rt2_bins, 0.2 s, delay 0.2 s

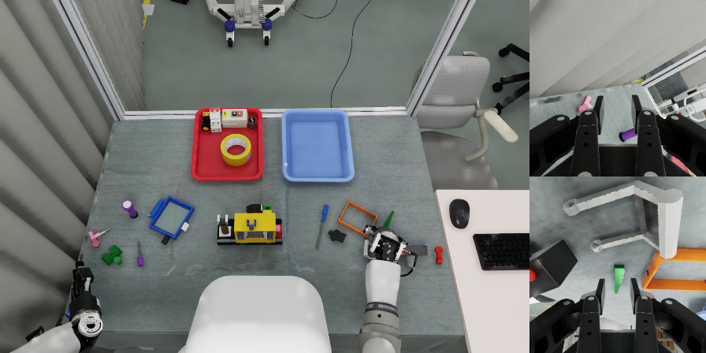R 489 -415 44, 53 -27 -80, 45 89 0, 32. L 324 499 165, 87 42 -25, 44 -45 77, 31. Camera -14 -23 1292, 49 0 -87, 1 -100 0

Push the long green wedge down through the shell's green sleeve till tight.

0 136 125 118 128 128 128 163 128 128 128 128 128 128 166
